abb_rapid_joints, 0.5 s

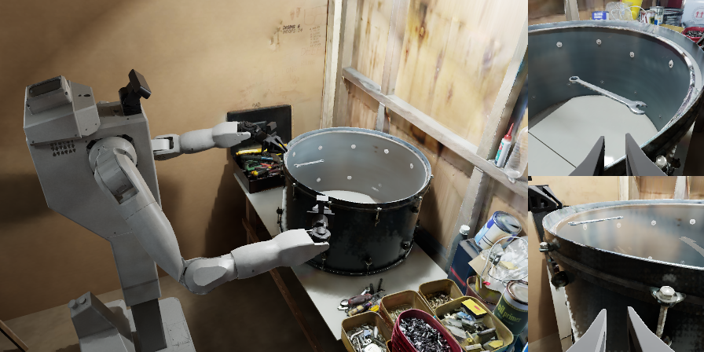R joints -26 -41 14 72 -38 -7 65, 710 -313 375, 46 88 -9, 89 -46 -3, 16. L joints 32 30 -27 -88 32 23 36, 730 72 413, 54 -82 -18, -84 -54 -1, 17. Torso joints -205. Base. Camera -27 -1555 1500, 31 76 -56, 93 -38 0
T_ROB_R: MoveAbsJ [-26.2,-40.7,13.7,71.8,-38.2,-7.3,64.9], vmax, fine, tool0;
T_ROB_R: g_MoveTo 16.0;
T_ROB_L: MoveAbsJ [32.0,29.9,-27.4,-88.0,32.3,22.6,36.2], vmax, fine, tool0;
T_ROB_L: g_MoveTo 16.5;
Set_torso [-205.0];
Set_base [0.0,0.0,0.0];

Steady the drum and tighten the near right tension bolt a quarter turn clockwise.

T_ROB_R: MoveAbsJ [-37.8,-38.9,19.0,54.1,-37.1,-0.5,83.1], vmax, fine, tool0;
T_ROB_R: g_MoveTo 16.4;
T_ROB_L: MoveAbsJ [32.1,30.1,-27.7,-88.1,32.2,23.8,35.9], vmax, fine, tool0;
T_ROB_L: g_MoveTo 15.7;
